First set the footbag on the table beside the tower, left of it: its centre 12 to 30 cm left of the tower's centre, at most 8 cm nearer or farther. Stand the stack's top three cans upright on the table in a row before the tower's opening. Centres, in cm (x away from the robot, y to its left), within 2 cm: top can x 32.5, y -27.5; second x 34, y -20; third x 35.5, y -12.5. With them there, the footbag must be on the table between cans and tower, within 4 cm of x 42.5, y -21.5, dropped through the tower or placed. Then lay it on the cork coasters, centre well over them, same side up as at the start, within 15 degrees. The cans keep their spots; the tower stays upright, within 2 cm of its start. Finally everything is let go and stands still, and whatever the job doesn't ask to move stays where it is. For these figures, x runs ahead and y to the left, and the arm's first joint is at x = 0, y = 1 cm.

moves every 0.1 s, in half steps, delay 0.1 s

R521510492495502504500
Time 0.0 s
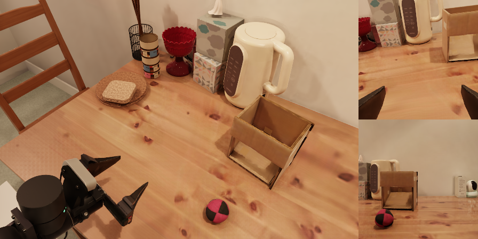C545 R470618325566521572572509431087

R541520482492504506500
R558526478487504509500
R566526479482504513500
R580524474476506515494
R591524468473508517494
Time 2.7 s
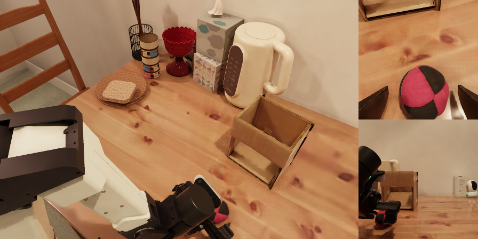C545 R518651317561565545558503418079

R506502498499504498460
R502502496500504500471
R500502497500504500487
R499484496500504500490
R498468494500502500490
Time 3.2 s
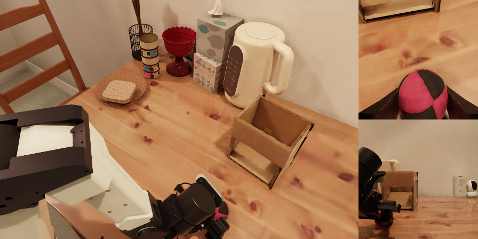C545 R519651317561565545557502418046

R490460490500502500490
R485464486
R487480489
R492494496
hold
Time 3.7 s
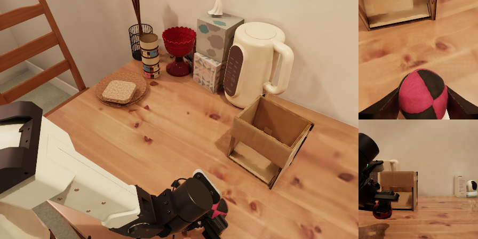C545 R517644315562565544556502417046

hold
R501496502
R501496502
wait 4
R499496523500498500490
R500492547500496500490
R499488580500492500490
R499492600498492501490
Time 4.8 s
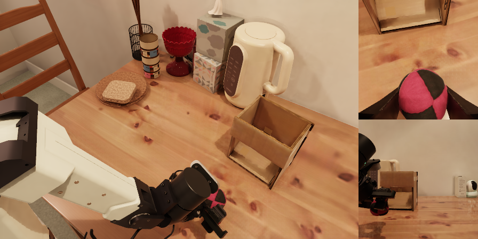C545 R516642323561564547560502420046

R494492621500488503490
R494492631500486503490
R487498635498484504490
R484504633497484502490
R477522618497486502490
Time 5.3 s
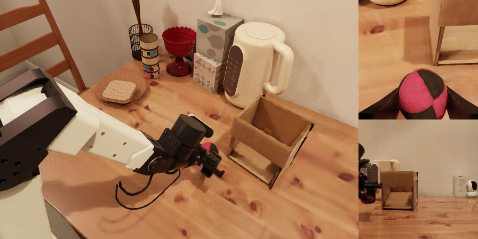C545 R514639355553564556572502430046

R475536605497490502490
R484552563
R497560530498500501490
R508548504
R509530499
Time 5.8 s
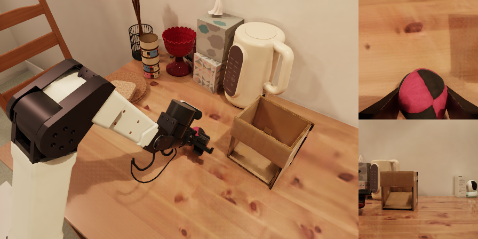C545 R509649374546566560578502438046

R507514500500504497531
R505510496500504500531
R505508496500504500520
R504510495
R502512493
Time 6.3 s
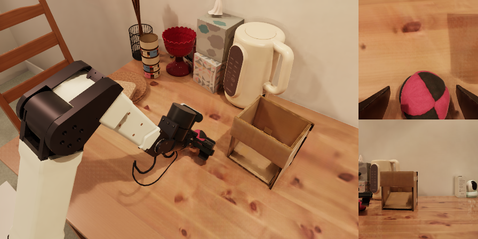C545 R510650374547564561578502437075

R501512492
R501508494
R502506496
R500506497
hold
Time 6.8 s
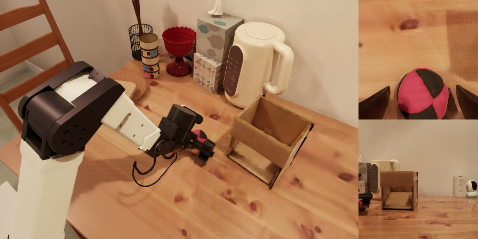C545 R510651374547565559577502436075

hold
hold
R495480494
R489458488
R476426490502498499500
R463408497503496498500
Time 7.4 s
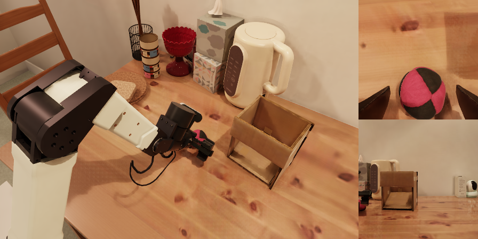C545 R509647372547565559577502436075

R438422540506490495500
R422444579510486493500
R415456604515480489511
R423450608519480486511
R431450612522480486506
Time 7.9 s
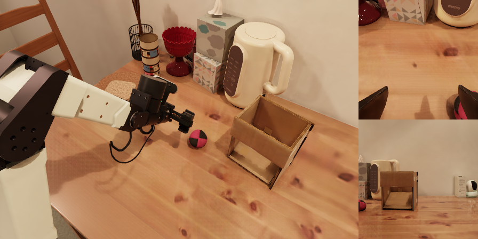C545 R493631387544557569584502446082

R433452616525478487500
R436454619526476488500
R437454620525476490500
R438454622525478490500
R438458622522478489500
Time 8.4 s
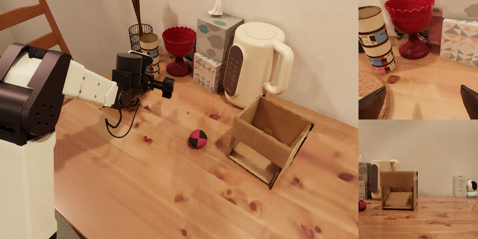C545 R477622416534539586592503462085

R445464615517482493500
R452468604514484495500
R463480579505490496500
R472490560
R485498531
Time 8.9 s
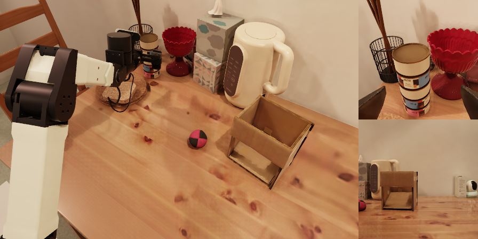C545 R466614441525526593596503473085

R494504509
R501506502
hold
hold
hold
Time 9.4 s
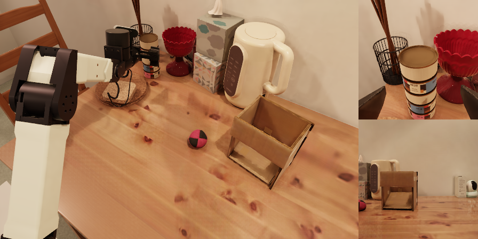C545 R465614444525528593596502474085

hold
R501504522
R502508543
R507516564
R509522577
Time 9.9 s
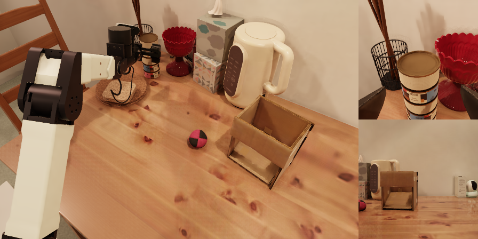C545 R466614450525526593596502473085

R511522569
R511524556
R509516536
R504516519
R501510509498500501467
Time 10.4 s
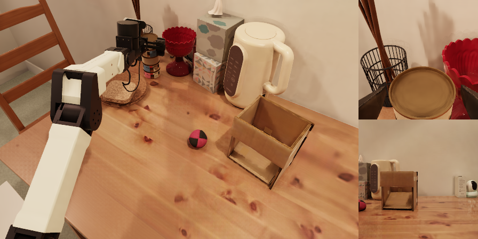C545 R469618464525527593596502473085

R500506503498500501467
R498504501500500500480
R498504501500500500486
R498486497500500500486
R496466491500500500486
R492460476
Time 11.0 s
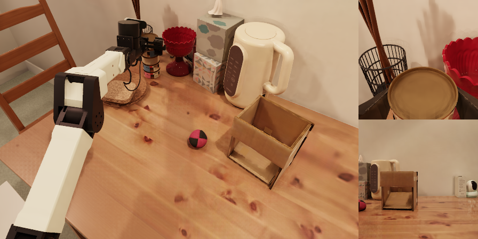C545 R469618464525528593596502473067

R488454464
R492454479507500500490
R495460496510498500490
R497474502507498500490
R497478502506498498490
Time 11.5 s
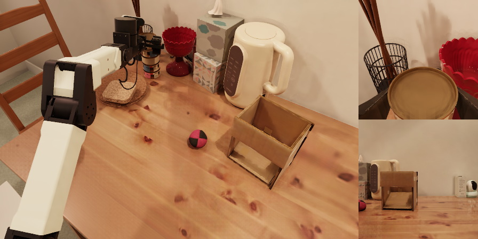C545 R468615459525531592596501473067

R497476502506500498490
R497476502507500500490
R497478502
R497484502
R498494501
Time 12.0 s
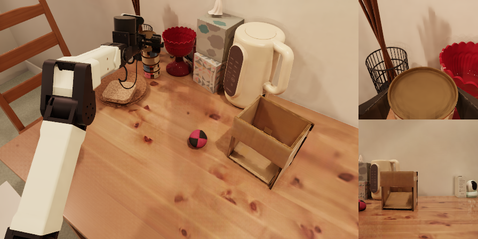C545 R468613460525528592596501473067

R500496500
hold
hold
hold
hold
